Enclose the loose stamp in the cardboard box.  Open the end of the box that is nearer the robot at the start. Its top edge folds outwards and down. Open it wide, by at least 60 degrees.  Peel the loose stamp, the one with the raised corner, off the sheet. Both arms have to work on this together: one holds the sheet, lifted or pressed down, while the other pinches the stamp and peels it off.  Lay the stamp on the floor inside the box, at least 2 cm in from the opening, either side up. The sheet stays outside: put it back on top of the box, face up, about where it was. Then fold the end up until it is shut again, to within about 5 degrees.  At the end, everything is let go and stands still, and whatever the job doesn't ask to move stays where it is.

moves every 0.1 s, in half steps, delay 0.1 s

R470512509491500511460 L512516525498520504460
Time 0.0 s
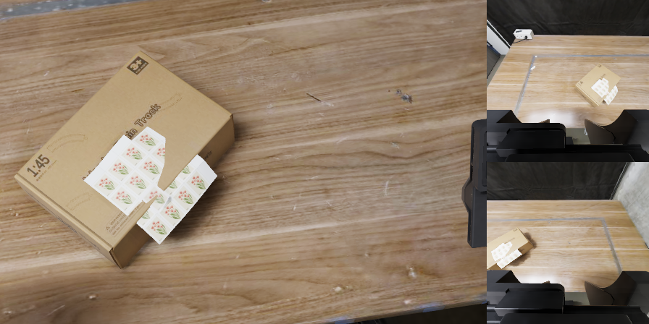C566 R560638308493568573599499511073 L432641288487571570599502517074

R440524517484502523460 L524532546497540506460
R400542527470502538460 L538556574491564511471
R374562529458502549462 L553578587485582514493
R360568529452502558484 L561582596487594515508
R355566526451504562500 L566580597490600515500
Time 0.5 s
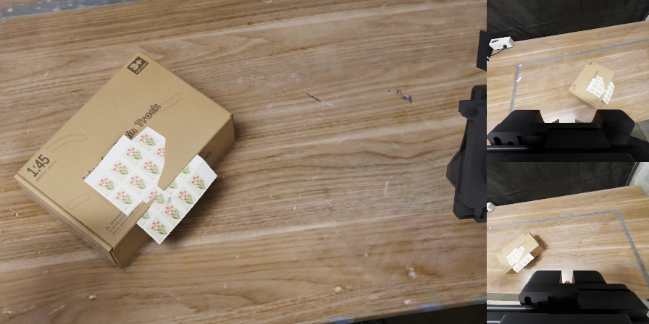C566 R547643314482573566598516510000 L436648301502572569599506490031

R352560525452506563500 L562576587491588511500
R348556527452506563500 L558578574490578510500
R348556524451504565500 L549588547484556504500
R348558521448504565500 L541596533480538499500
R355562514447502560500 L531582515482522498500
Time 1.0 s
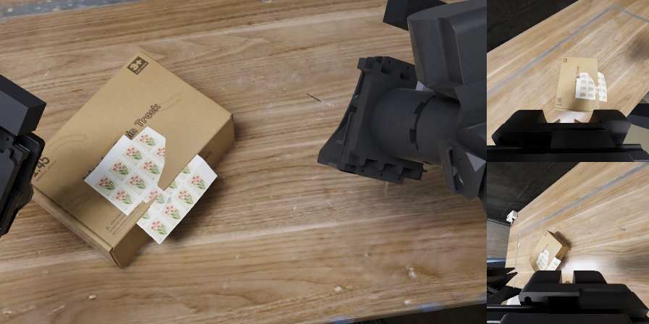C566 R520655323455575548586552499000 L445663317527578556584509447029

R361564509444502557500 L521564508485514498500
R390552501452500545500 L514530503493508498500
R420540495459500535500 L508510503
R454516491474500522500 L507508502
R473500492485500514500 L508510500
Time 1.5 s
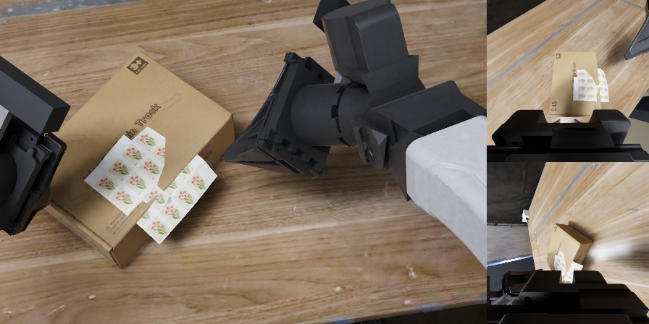C566 R499666327435569532567572483000 L447669319530581550581506442029

R485502492490500507500 L509516498496504498500
R488510492490500504500 L509518495496504498500
R489510491491498502500 L509520495494504500500
R489512491493498501500 L509520495494504500500
R489512491493498501500 L509520495494504500500
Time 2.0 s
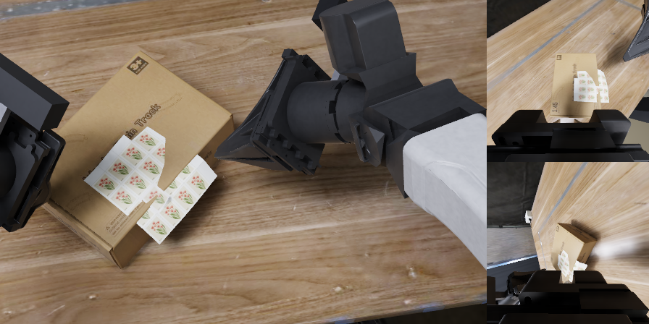C566 R497665327433567531564574480000 L447668319530581551581506442029

R490514493493498501500 L509520495494504500500
R489514491493498501500 L506520495494504500500
R490514493493498501500 L506520495494504500500
R492514491493498501500 L503518494
R489514491493498501500 L503518494
R490514490493496501500 L503518494
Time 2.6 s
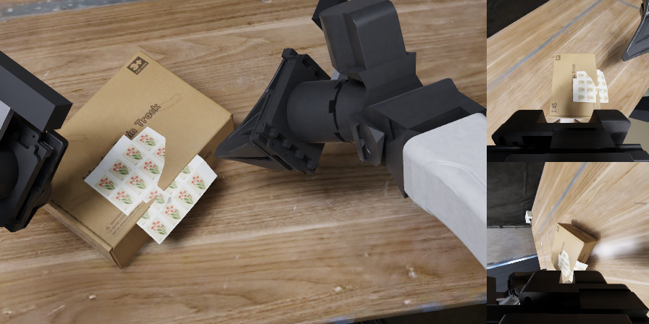C566 R497664327433567531564574480000 L447668319530581551581506442029

R492514491493496501500 L504518496
R490514493493496501500 L504518496
R492516491493498501500 L504514496
R492518491493498501500 L502512496
R492520488492498500500 L503510497
R492520488492498500500 L503510497
R492520488492498500500 L503510497
R493520490492498500500 L503510497
R493520490492498500500 L503510497
R493520490493498501500 L503508497
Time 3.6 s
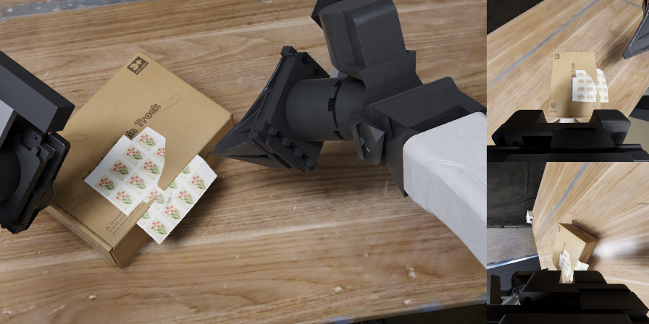C566 R497664327432566531564574480000 L448670319531581549581505441029

R495520491494498500500 L500506497
R493520490493498498500
R493522490492498500500
R495520491493498498500
R496520490493498498500
R496520493493498498500
R498522491493498498500 L507516502497500500500
R496520493493498498500 L513530505494502500500
R498520491493498498500 L514536503493502498500
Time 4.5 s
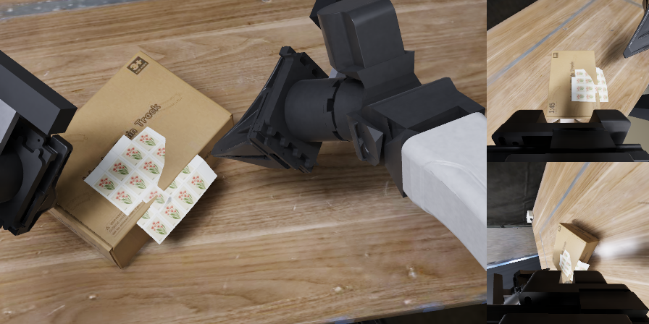C566 R496664327432566531564575480000 L448671319531582548580504440029

R495520491493498498500 L510532505
R495520491493498498500 L505512506
R496520493493498498500 L503504503
R496520493493498498500 L503504500
R496520493493498498500 L503504500
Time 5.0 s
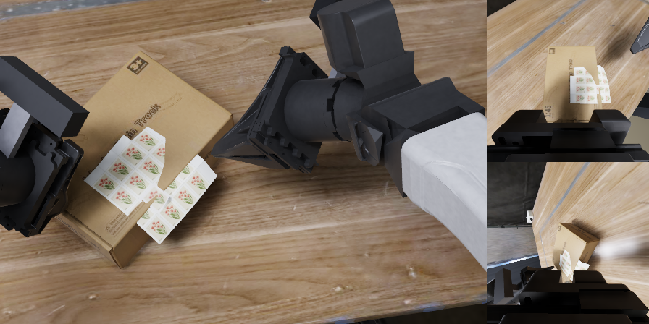C566 R496664327432566531564575480000 L449676319532583545579502439029

R496520493494498500500 L503504500
R496520493494498500500 L503504500
R498520491493498498500 L503504500
R496520493493498498500 L503504497
R496520493494498500500 L502504496
R496520493494498500500 L503506494
R496520493494498500500 L502506496
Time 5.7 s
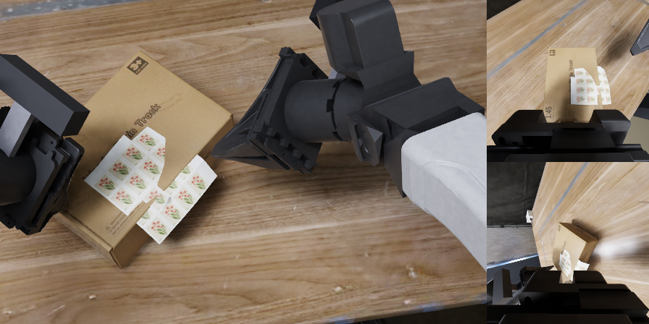C566 R496664327432566531564574480000 L450675320532583546579503439029

R496520493494498500500 L500506494
R496520493494498500500 L500506494
R496520493494498500500 L500506494
R496520493494498500500 L500506494
R497518494 L500506494
R499516496 L500506494
R500510497 L500506494
R502508496 L502504496
R500508497
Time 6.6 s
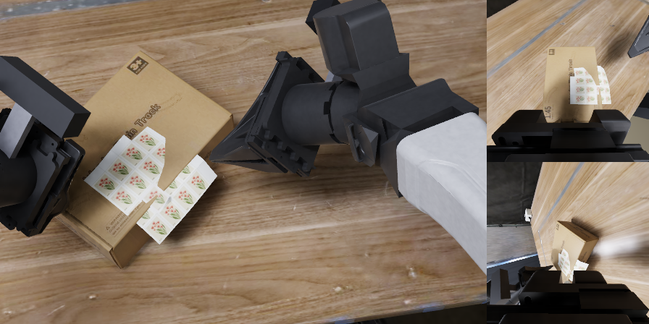C566 R496665326432567529564574480000 L450676320532583546579503439029

R502508496
R502508496
R502508496
R502508496
R502508496
R502508496
R502508496
R502508496
R501504499
R501504499
R501504499
R501504499
R501504499
R501504499
R501504499
R501504499
R501504499
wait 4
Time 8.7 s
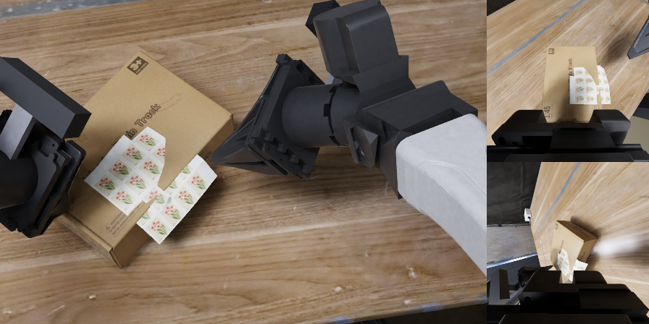C566 R496666326432567529564574479000 L450676319532583545579502439029

hold
L499508499496500501500
L497516497494500500500
L497520497494500500500
L497522494493500501500
L491518487
L482512481497500500500
L474512469499500501500
L470512459
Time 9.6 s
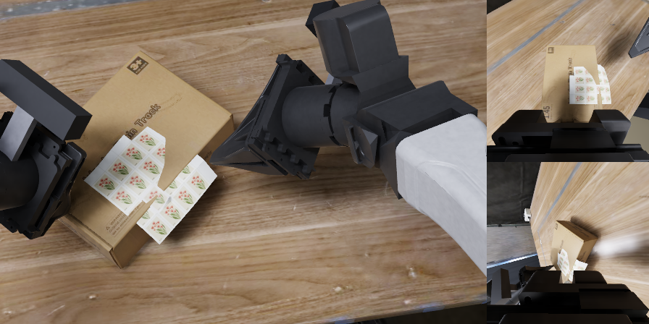C566 R496666326432567529564574479000 L450677319533583545579502439029

L464514455499500501500
L462506462
L464496473507502502500
L468492480510504502500
L472500485510504502500
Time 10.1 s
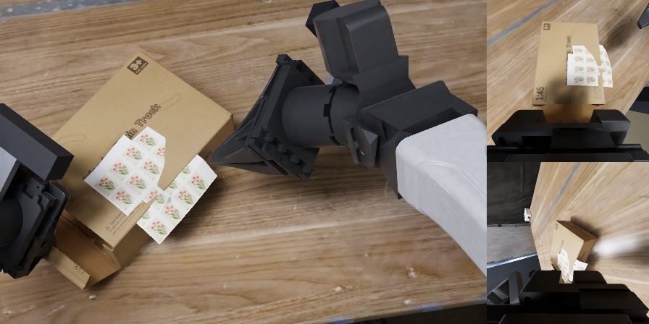C566 R496666326432567529564574479000 L445684310533585541580498440029

L472508485508504503500
L476514486506502503500
L478514488
L482510492
L483508494503502500500
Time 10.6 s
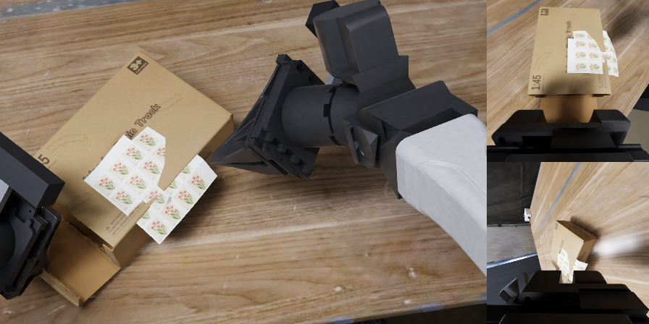C566 R496666326432567529564574479000 L442690307533584542580499440029

L485498498
L487494501
L490494501
L490494501
L490494501
L490496501
L490494501
L490494501
L490494501
L490496501
L490494501
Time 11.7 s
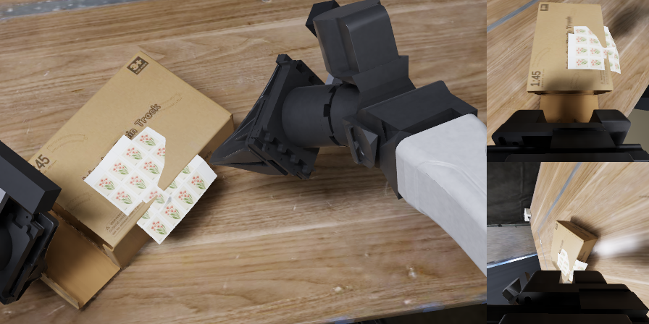C566 R496666326432567529564574479000 L441691306533584542580499440029

L492496500
L493494501
L493496501
L493496501
L493494501
L493496501
L493496501
L493494501
L493494501
L493496501
L495460507508500503509
L495426513517500503509
R497500503 L509384522517500503500
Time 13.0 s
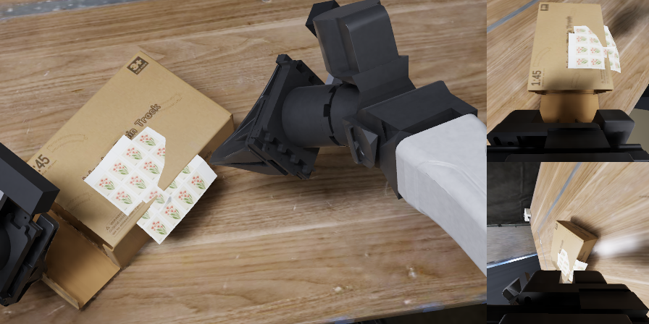C566 R496666326432567529564574479000 L441690306533584542579499439037

R494500503 L524352532518500502500
R472500517 L556358552528502495500
R449498531 L587372561537504487500
R420496549503502500500 L617408555553508478500
R403492560506504500500 L634432553566510469500
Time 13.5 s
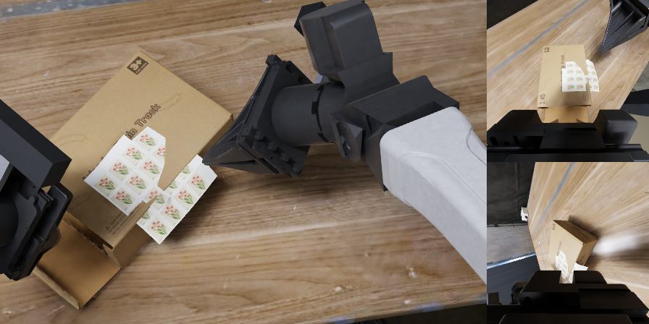C566 R492670328432568526565573477000 L451671313537576554577508437038

R419496556507506502500 L629468522556512467500
R442506549507508502500 L617504500538512468500
R469508537506508500500 L578538493512506475500
R480500535508508500500 L547556492494502484500
R486486526508506500500 L521560494483500491500
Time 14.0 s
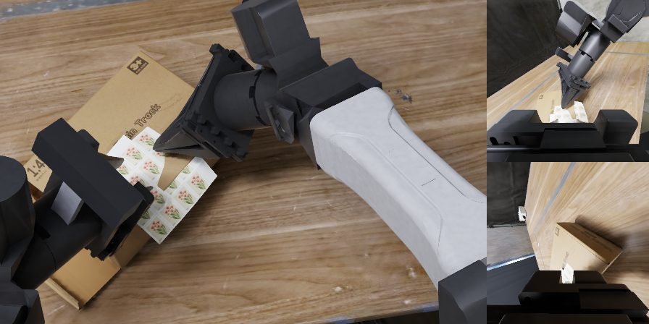C566 R480675334432569525565572476000 L473666321553541575574521436038

R486476524510504502500 L510556493485500495500
R486472521510504502500 L506528495492500497500
R487474518510504502500 L504508499
R488478517510504502500 L504504499
R488478517510504502500 L504504499
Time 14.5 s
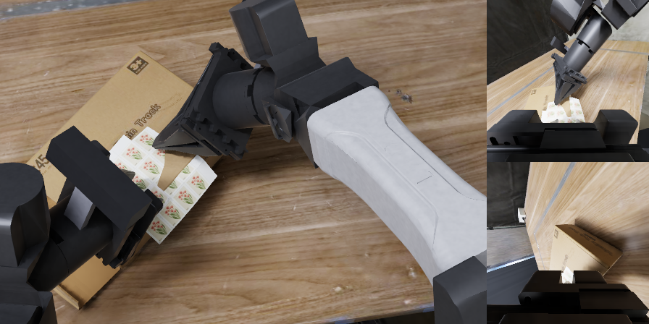C566 R480676335432569526565572476000 L474672320553544573575517435038

R488478514508502500500 L504502499
R490480512508502500500 L504502499
R490480512508502500500 L504502499
R490480512508502500500 L504502499
R490478512508502500500 L504502499
R490480512508502500500 L504502499
R490480512508502500500
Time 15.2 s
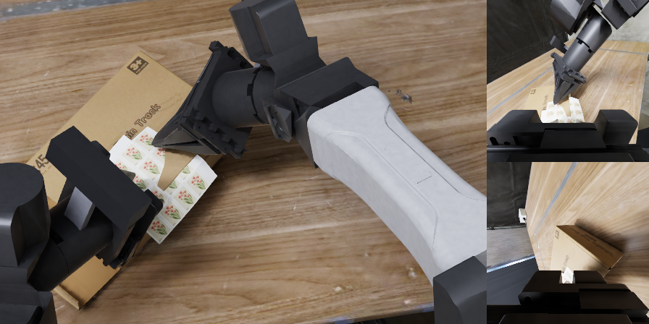C566 R480676335432569526564573476000 L474672320553544572575516435038

R490478512508502500500
R490480512508502500500
R490480512508502500500
R490480512508502500500
R490478512508502500500
R491488511506502500500 L507506505506502503500
R494498508503502500500 L514510506512502508500
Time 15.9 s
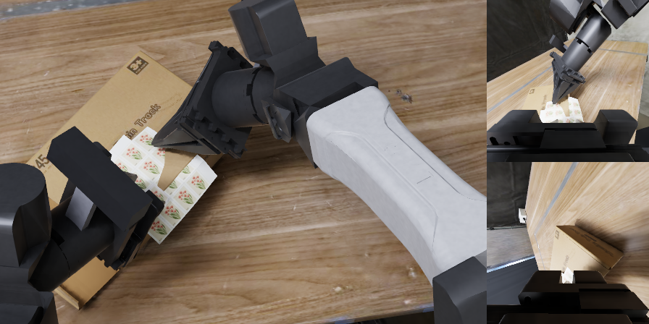C566 R480676335432569527564573476000 L475673319554544572575515435038

R497510506499502499500 L513514505510502507500
R498522504496500498500 L502524496502500509500
R500524503 L490526495500496508500
R499520501496500498500 L486522497501496507500
R499510501 L487516498503496506500
